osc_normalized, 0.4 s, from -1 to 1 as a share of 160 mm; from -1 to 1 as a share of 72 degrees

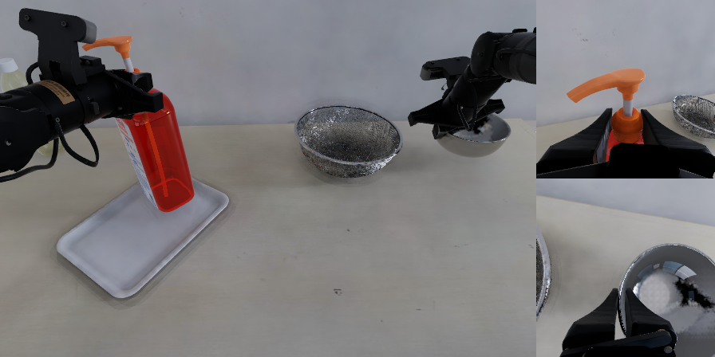R 578 -364 78, 47 -6 -88, 5 -99 10, 10. L 449 173 257, 95 -27 -19, -27 -96 0, 35. Camera 4 -27 457, 75 2 -66, 1 -100 -2

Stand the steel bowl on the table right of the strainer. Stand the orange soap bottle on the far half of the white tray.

[-0.014, 0.002, -0.073, -0.003, 0.005, -0.002, 0.32, -0.001, 0.011, -0.049, -0.002, -0.001, 0.000, -0.23]
